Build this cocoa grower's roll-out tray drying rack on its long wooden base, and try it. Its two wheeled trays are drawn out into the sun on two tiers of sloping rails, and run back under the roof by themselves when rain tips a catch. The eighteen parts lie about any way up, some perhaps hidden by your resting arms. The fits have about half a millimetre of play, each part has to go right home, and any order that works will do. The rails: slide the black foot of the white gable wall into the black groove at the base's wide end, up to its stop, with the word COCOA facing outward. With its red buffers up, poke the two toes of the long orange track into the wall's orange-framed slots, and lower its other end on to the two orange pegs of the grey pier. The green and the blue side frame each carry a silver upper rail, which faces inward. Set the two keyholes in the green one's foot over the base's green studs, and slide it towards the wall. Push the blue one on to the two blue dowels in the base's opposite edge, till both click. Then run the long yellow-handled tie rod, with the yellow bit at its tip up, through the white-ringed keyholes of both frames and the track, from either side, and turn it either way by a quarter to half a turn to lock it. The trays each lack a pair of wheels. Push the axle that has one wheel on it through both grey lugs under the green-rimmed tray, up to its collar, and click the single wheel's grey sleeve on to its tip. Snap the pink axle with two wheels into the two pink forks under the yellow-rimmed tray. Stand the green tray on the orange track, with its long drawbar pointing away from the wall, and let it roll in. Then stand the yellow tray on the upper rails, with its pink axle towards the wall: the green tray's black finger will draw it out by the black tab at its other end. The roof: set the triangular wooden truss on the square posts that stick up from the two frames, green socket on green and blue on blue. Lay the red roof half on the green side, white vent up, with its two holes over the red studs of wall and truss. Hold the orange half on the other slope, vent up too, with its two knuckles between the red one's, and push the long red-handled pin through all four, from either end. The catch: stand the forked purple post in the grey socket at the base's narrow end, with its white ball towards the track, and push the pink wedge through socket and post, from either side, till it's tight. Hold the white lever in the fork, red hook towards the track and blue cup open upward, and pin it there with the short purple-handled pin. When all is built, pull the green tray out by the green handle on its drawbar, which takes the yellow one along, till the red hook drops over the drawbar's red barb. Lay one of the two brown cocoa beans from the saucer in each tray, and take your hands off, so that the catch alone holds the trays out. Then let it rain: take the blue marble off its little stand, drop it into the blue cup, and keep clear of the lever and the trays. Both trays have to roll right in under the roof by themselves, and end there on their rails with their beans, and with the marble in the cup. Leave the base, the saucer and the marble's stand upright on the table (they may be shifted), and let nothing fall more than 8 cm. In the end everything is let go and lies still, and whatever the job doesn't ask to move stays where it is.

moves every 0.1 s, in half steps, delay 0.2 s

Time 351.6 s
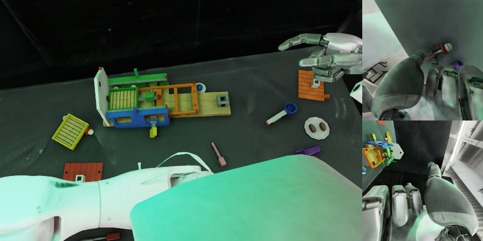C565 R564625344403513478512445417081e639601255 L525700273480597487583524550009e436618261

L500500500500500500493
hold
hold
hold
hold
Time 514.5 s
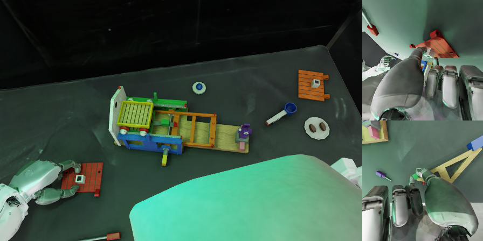C565 R577694286465572560581491558013e645595235 L426698296543589512495489599034e401608209

L502508498
L504504501500502500487
L508500502500502500487
L508500502500500500495
L506500501
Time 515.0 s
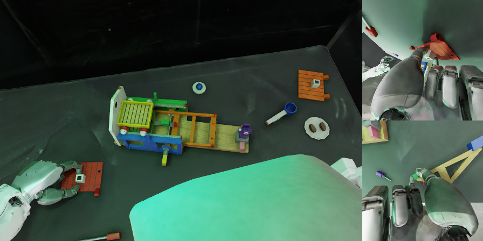C565 R577694286465572560581491558013e645595235 L427699297543589512496489599026e402609210

L502502500500500500484
L500502500500500500483
L500502498500500500490
L500500498500500500490
L500500498498500500491
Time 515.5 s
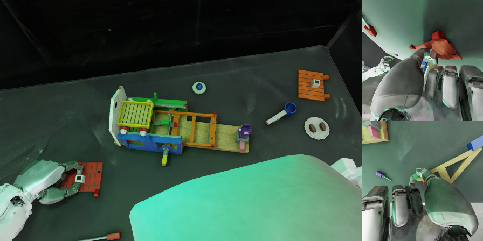C565 R577694286465572560581491558013e645595235 L428699297543589512495488599017e402609210

hold
hold
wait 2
L500490500
L500478500
L499480504
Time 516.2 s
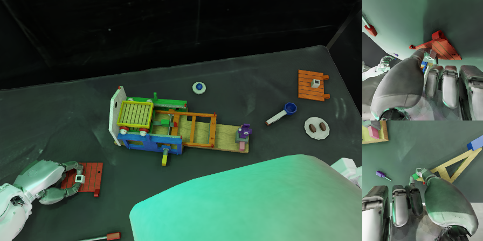C565 R577694286465572560581491558013e645595235 L428699296543589512496489599017e402609210

L499478504
L500472502
L497480503
L497490503
L500492502
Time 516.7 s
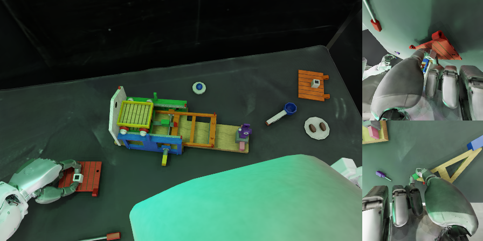C565 R577694286465572560581491558013e645595235 L428694296543589511496490599017e400606208

L500494502
L499496504
L499496504
L500498502
hold
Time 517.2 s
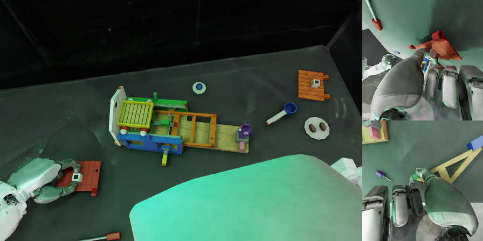C565 R577694286465572560581491558013e645595235 L428693296543589511496490599017e400605208

hold
R495498503508486494490
R490498506515474489490
R490496506517470488490
R490496506518468486490
R490496506518468486490
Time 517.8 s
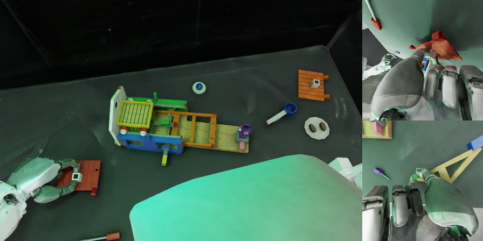C565 R576693287461569561573482566013e645595237 L428693297543589512496489599017e400605208

R488496506517470488490
R488498506519470488490
R490498506519468488490
R488496506519470488490
R488496506519470488490
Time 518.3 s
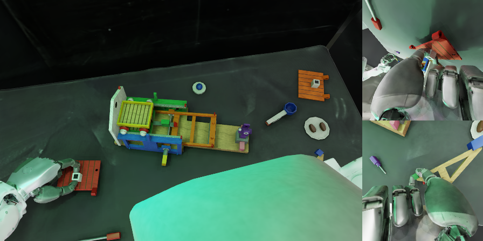C565 R574693288452564560548462579013e644594240 L428693297543589512495489599017e400605208

R488496506519470488490
R488496506519470488490
R490498506519468488490
R488498506519468490490
R488496506519470490490
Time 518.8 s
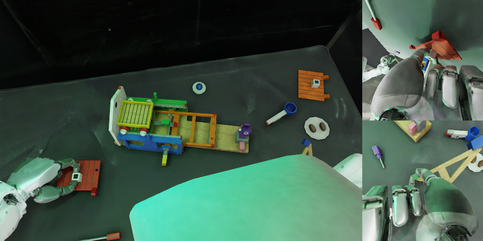C565 R571692290442559556519443580013e643594244 L428693297543589512495489599017e400605208

R488496506521470490490
R488496506521470490490
R488496506521470490490
R488498506521470490490
R486498507521470490490
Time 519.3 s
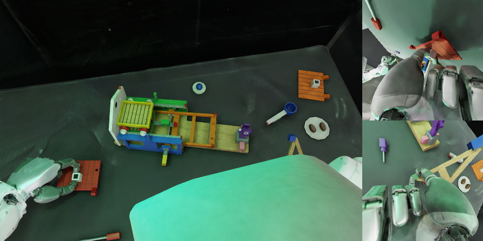C565 R568691292432555549491428569013e642594247 L428693297543589512495489599017e400605208

R486496507521470490490
R488496508521470490490
R488496508520470492490
R486496507520470492490
R486496507523472491490
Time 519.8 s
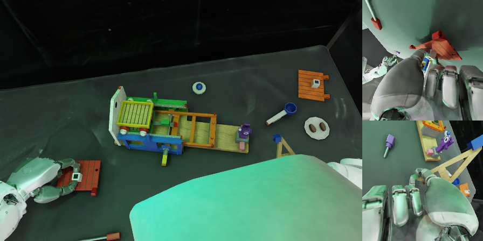C565 R565690294424553539468418548013e641593251 L428693297543589512495489599017e400605208

R487496505522472493490
R493498505513482495490
R493498505512486494490
R493496505516480493490
R493498505513482495490
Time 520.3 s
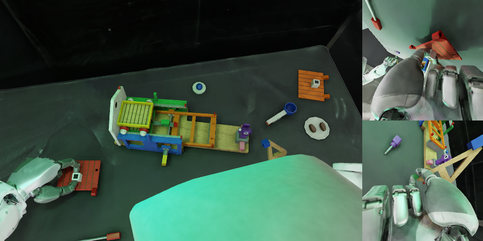C565 R562689295420552530454415525013e640592254 L428693297543589512495489599017e400605208

R493498505511484496490
R493498505513484495490
R493498505513484495490
R495498505511488496490
R495498505509488498490
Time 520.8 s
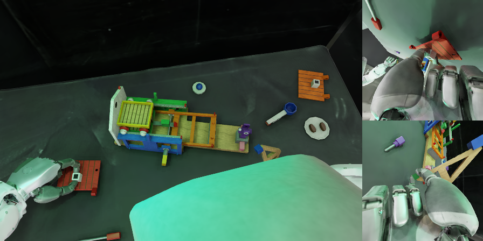C565 R560688296418552523447415506013e639592256 L428693297543589512495489599017e400605208

R495498505509488496490
R495498503511488496490
R495498503511488496490
R495498503509490496490
R495498505509490496490
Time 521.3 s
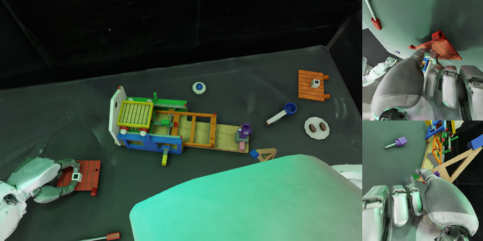C565 R558688297417553518445417491013e637591259 L428693297543589512495489599017e400605208

R495498505511488496490
R493498505511486496490
R493498503511486496490
R495498503509490498490
hold
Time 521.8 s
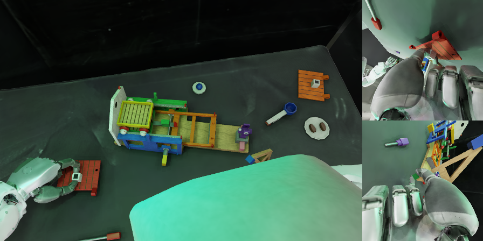C565 R557688298417554514444420479013e636590261 L428693297543589512495489599017e400605208

hold
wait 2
R495498505511488496490
R488496508522476493490
R486496507525472491490
R488496508525472489490
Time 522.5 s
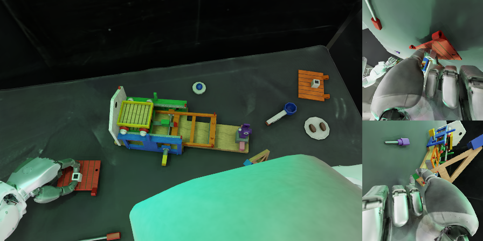C565 R555687299417555510445425464013e634589264 L428693297543589512495489599017e400605208

R488496508525474489490
R486496507525474491490
R486496507525472491490
R488496509525472491490e489500514
R488496509525474489490e489502512
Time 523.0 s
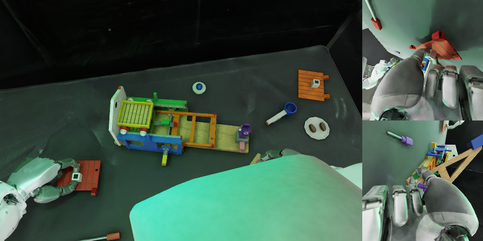C565 R552686301420560504451439437013e630587269 L428693297543589512495489599017e400605208

R488498508525476489490
R487498505525474491490
R487498505525474491490
R488496508527474490490
R488496508527474490490e487500511
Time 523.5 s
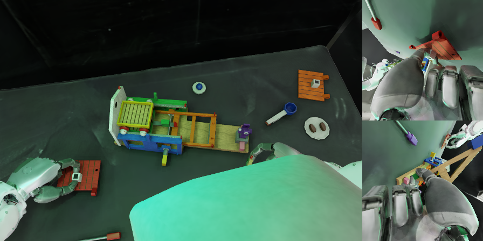C565 R548685303426567500465461415013e626586274 L428693297543589512495489599017e400605208

R486496507527474490490e492504508
R488498508525476489490
R488498508525476489490
R488496509527476490490e487500511
R488496508527476490490e495506505
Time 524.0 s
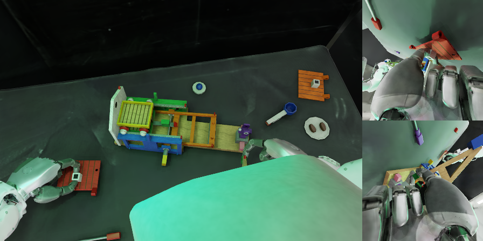C565 R545684305432574500485486402013e621585279 L428693297543589512495489599017e400605208

R490498508527476492490
R488496508527476492490
R488496506527476490490
R488496508527476490490
R488498508527476490490
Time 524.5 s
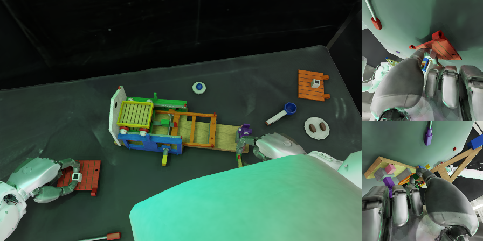C565 R541682307440580505511514402013e618585281 L428693297543589512495489599017e400605208

R488498508527478490490e500506502
R488496508525478491490e502506498
R495498505513488495490
R495498505513488495490
R491498504518484492490e515512489
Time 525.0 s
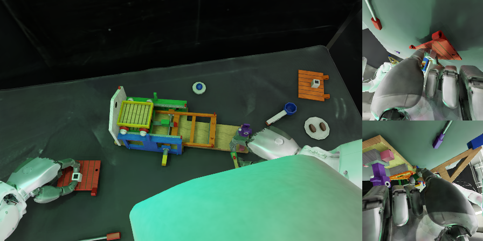C565 R538681308445583511531532410013e618586281 L428693297543589512495489599017e400605208

R493498505518486494490e525520481
R499500504515488495490
R495498505515488495490
R493498505513488495490e518516486
R495498503512490494490e525522479
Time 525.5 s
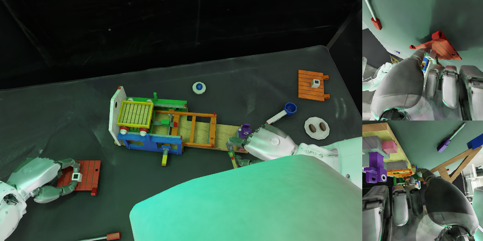C565 R536681309448583517545544422013e620589280 L428693297543589512495489599017e400605208

R499500504511492496490
R495498505513490497490
R493498503513488495490e513516487
R493498503513488495490e519520482
R497500503513490495490
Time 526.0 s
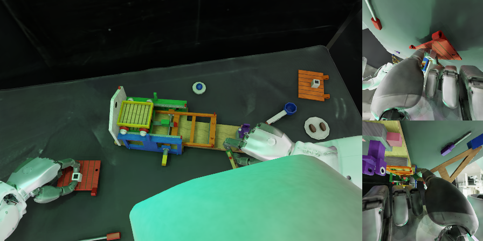C565 R534680310449583522555551434013e622591278 L428693297543589512495489599017e400605208

R495500503513488495490
R495500505512488494490
R493498505513490497490e508512492
R496498501509494498490e513516487
hold
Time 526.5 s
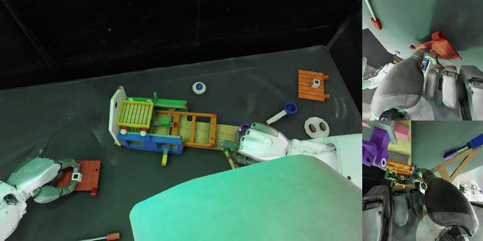C565 R533680311451583526563555445013e623593277 L428693297543589512495489599017e400605208

hold
hold
hold
R496496507500502502490e498502502
R484490523497508503490e492504506
R467480544494516509490e485510513
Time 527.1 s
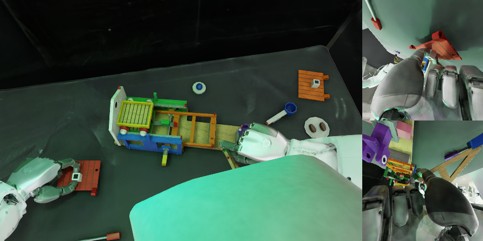C565 R533680311451583527564556447013e624595276 L428693297543589512495489599017e400605208

R453470561491522514490e477514519
R443462571488528518490e472518522
R434456575483532521490e468522523
R430452574476534525490e464526524
R427450569471534528490e460530522
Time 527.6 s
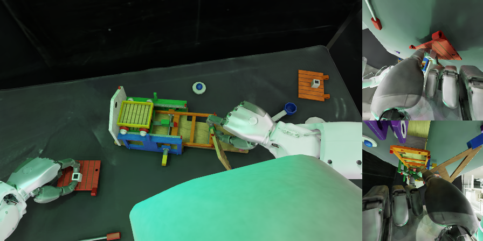C565 R520671328446579531542556429013e618599280 L428693297543589512495489599017e400605208

R429452560469532530490e461532520
R431454550466528531490e461532518
R437458541464526531490e462530514
R446464531465522529490e467528511
R456470521470516524490e472524508
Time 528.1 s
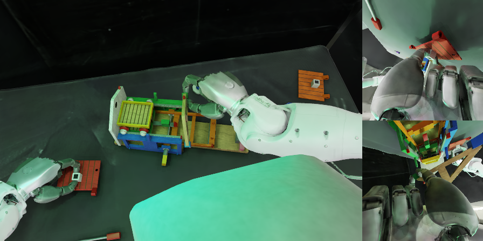C565 R504659343435571526507540409013e610606284 L428693297543589512495489599017e400605208

R466478513478512517490e478518505
R480488508485506511490e487510503
R493496503495502505490e496504501
hold
hold
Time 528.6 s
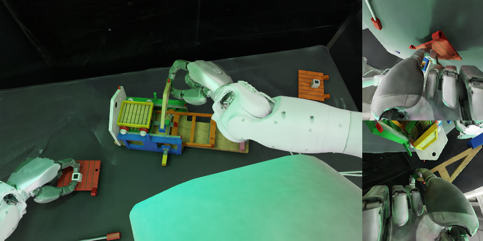C565 R495653348426564520491520402013e604611286 L428693297543589512495489599017e400605208

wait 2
R491508502
R483516504
R478520505
R478518505
R485512503
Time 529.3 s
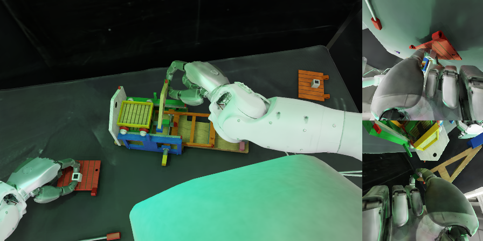C565 R493656348426564520491520402013e602612287 L428693297543589512495489599017e400605208

R485510501
R485512503
R485512503
R487512503e482494508
R487510501e482494508
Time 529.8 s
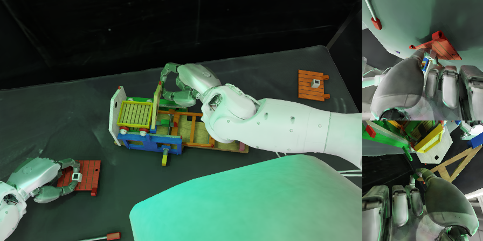C565 R489659349426564520491520402013e597614288 L428693297543589512495489599017e400605208

R487506503
R489508502
R489506502
R491506502
R494506501
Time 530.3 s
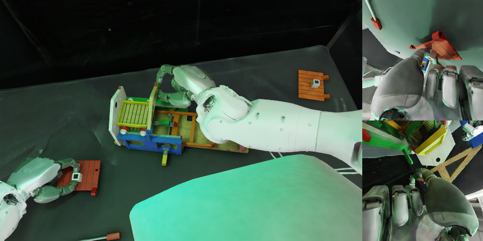C565 R486662350426564520491520402013e593614289 L428693297543589512495489599017e400605208

R496506499
R496506499
R498506500
R498506500
R498506502e493492505
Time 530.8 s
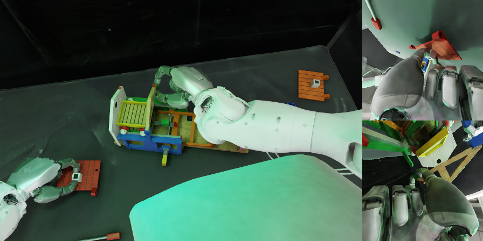C565 R485663350426564520491520402013e592615289 L428693297543589512495489599017e400605208

R498506502e493492505
R498504502
R498506500
R498508500
R498508500
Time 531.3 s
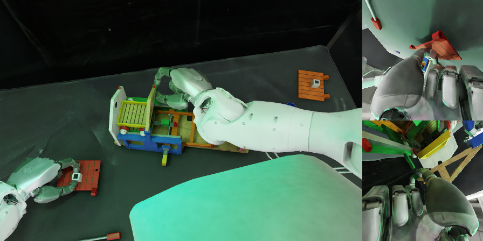C565 R485665351426564520491520402013e590615289 L428693297543589512495489599017e400605208

R498506500
R498504500
hold
hold
hold
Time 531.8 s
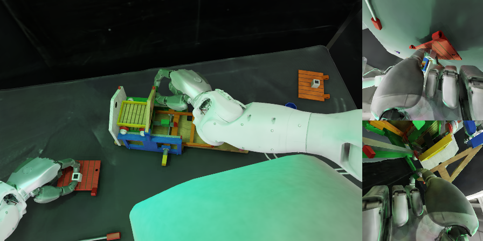C565 R485667351426564520491520402013e590616289 L428693297543589512495489599017e400605208

hold
R498498498498500500490
R498498498496502501490
R500502498
R500508498
R500506500
R500504500
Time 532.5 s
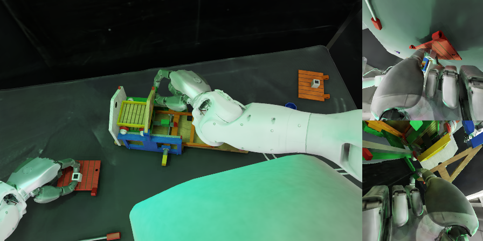C565 R484667350426564520490518402013e589616289 L428693297543589512495489599017e400605208

R500506500
R498506500
R498506500
R500506498
R500506498
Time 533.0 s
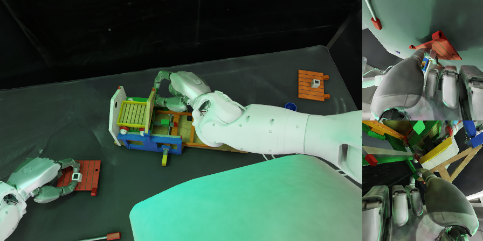C565 R484669350426564520490518402013e589617289 L428693297543589512495489599017e400605208

R500508498
R500508500
R500506500
R498506500
R498508500
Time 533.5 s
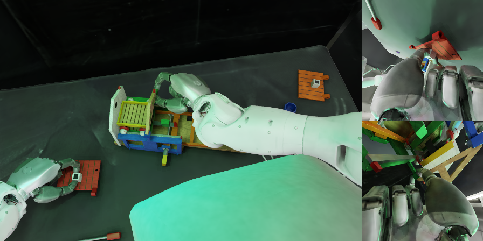C565 R484670350426564520490518402013e588617289 L428693297543589512495489599017e400605208

R500506498
R500504498
hold
hold
hold
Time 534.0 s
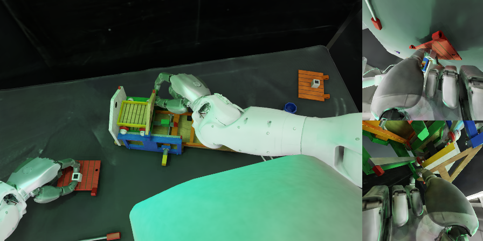C565 R484671350426564520490519402013e588618289 L428693297543589512495489599017e400605208

hold
hold
R500502498500500500514
R500502498500500500507
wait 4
R502498500500500500507
R504498501498500500507
R504500501
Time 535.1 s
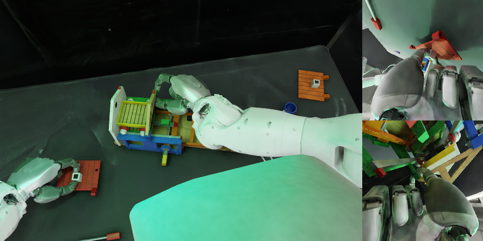C565 R484672350426564520490518402018e588618288 L428693297543589512495489599017e400605208

hold
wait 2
R508502500
R515502499
R516504500
R514504501
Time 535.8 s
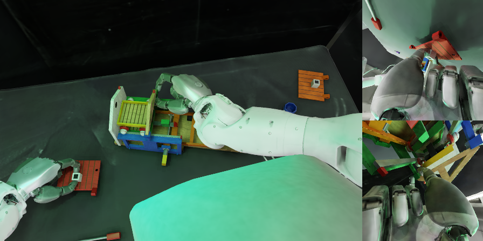C565 R486672350426564519490518402022e589618288 L428693297543589512495489599017e400605208

R512504501
R511502498
R511502498
R508502500
R508504500
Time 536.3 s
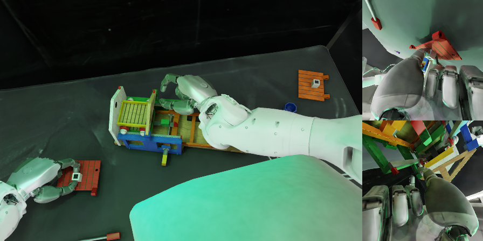C565 R489672350426564519490517402022e592618288 L428693297543589512495489599017e400605208

R508504500
R508502500
R506502499
R506502499
R506502499
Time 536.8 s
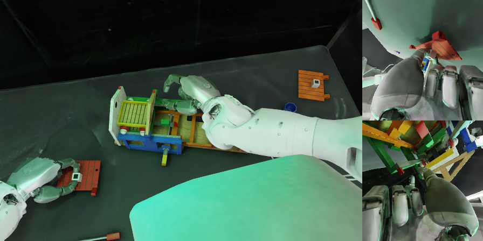C565 R491673350426564519490518402022e593618287 L428693297543589512495489599017e400605208

R508502500
R508502500
R506502499
R506502499
R506502499
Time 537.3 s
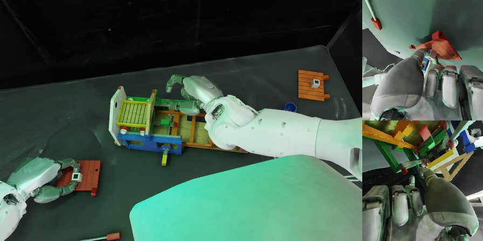C565 R493673350426564519490518402022e595618287 L428693297543589512495489599017e400605208

R504502499500500500512
R500500500500500500512
R500500500500500500507
hold
hold
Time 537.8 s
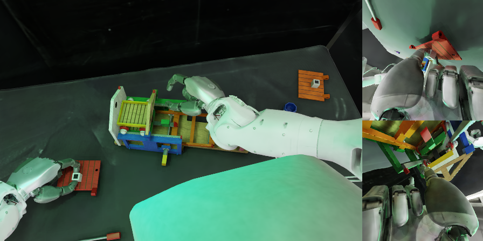C565 R494674350426564519490518402033e596618287 L428693297543589512495489599017e400605208

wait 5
R502498500500502502500e502500498
R511492505492508508500e509502496
R524486512482516516500e520502492
R537482517474524523500e527502488
R547476519469530528500e534502485
R557474521466534533500e541502481
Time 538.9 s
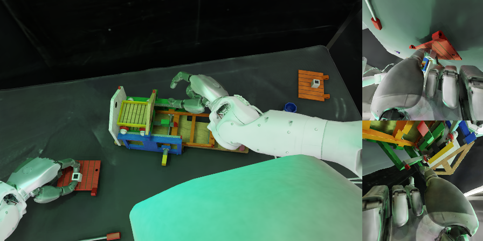C565 R497672351422560520480507402033e598618285 L428693297543589512495489599017e400605208

R563472521463536535500e544502477
R568472518461536536500e547500476
R569472514459536536500e547496474
R568474509461534534500e545494473
R563474504464532533500e543494473
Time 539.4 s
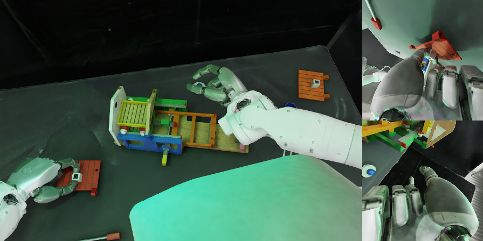C565 R513665356414541529456464418033e609618280 L428693297543589512495489599017e400605208

R558476499466528531500e539494474
R548480495469522526500e534492475
R540482495477518521500e527494480
R528486494482514516500e520494484
R517492498490508508500e510496492
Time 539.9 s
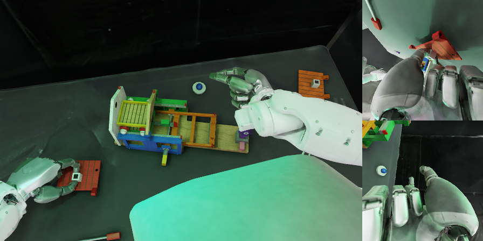C565 R527658356413528540453429447033e619617274 L428693297543589512495489599017e400605208

R506498499e505498497
hold
hold
hold
hold
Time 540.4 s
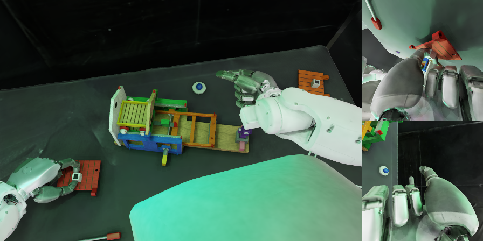C565 R530657355413526542455423454033e621616272 L428693297543589512495489599017e400605208

Re500500500
R503502503497502503500e500502498
R507504506492504506500e500504498
R511508507490508510500e501506496
R512512509487510513500e501508496
R516514512484512515500e499508496
R518514512481514518500e499510494
R521514515479516522500e499512494
